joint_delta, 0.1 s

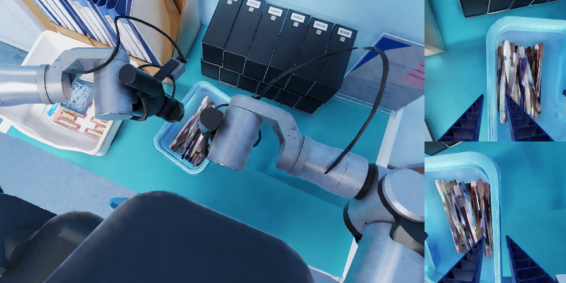R joints -77 -30 72 -104 -61 80 15, 327 34 126, 21 13 -97, -23 -96 -17, 35. L joints -48 72 -56 -121 62 61 37, 361 176 126, 30 -24 -92, -23 -96 18, 36. Camera 150 -14 884, 22 9 -97, 38 -92 0

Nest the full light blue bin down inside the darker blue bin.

R496499497496494506501501 L496506503495508506499500
